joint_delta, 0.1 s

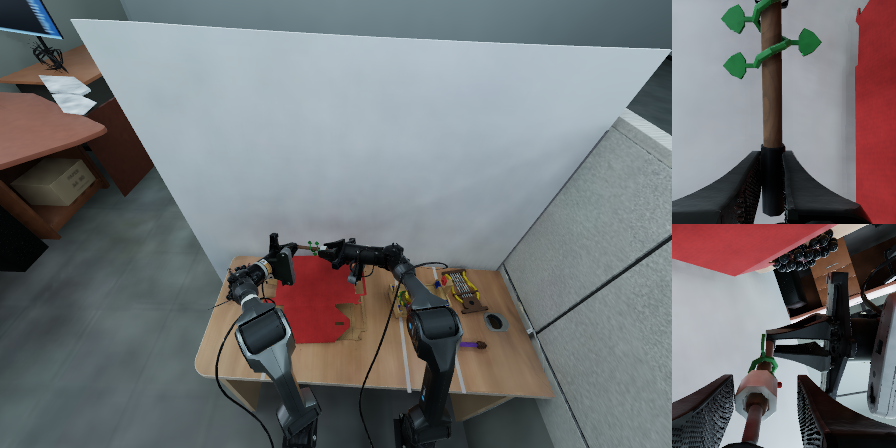R joints 12 113 -83 85 60 90, 422 138 226, 23 93 -28, -90 31 31, 41. L joints 34 105 -64 90 -61 12, 447 248 198, 84 -46 -27, -38 -16 -91, 15. Camera -120 79 924, 69 3 -72, 8 -100 3

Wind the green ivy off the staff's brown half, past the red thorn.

R502500501503489494501 L500500500500500500485
